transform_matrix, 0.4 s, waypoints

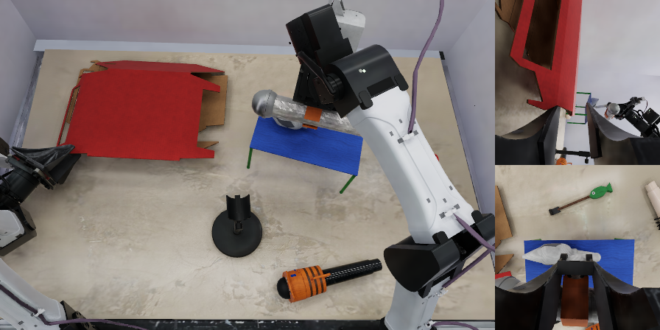R 430 -140 268, 65 -17 -74, -25 -97 1, 36. L 390 388 84, 88 -47 -7, 8 0 100, 30. Camera 13 10 862, 41 -3 -91, 0 -100 3
right matrix: 0.722 -0.247 0.647 0.430 -0.176 -0.969 -0.172 -0.140 0.669 0.010 -0.743 0.268; gripper: 0.036
left matrix: 0.473 0.079 0.877 0.390 0.880 0.002 -0.475 0.388 -0.039 0.997 -0.068 0.084; gripper: 0.030

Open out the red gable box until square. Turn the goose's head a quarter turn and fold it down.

right matrix: 0.619 -0.413 0.668 0.388 -0.286 -0.911 -0.299 -0.210 0.732 -0.006 -0.681 0.313; gripper: 0.020
left matrix: 0.483 0.074 0.872 0.399 0.875 0.006 -0.485 0.385 -0.041 0.997 -0.062 0.091
